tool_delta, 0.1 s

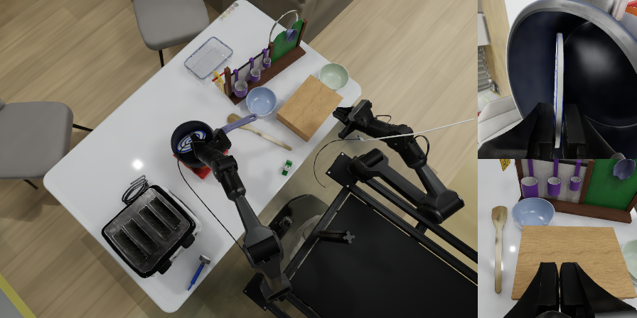R 347 909 399, -60 54 59, 66 -8 74, 0. L -154 962 294, -51 69 52, 41 72 -56, 5. Camera 1154, 0 97 25, 100 0 0

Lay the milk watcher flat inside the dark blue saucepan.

R500500500 L503506503498500500495
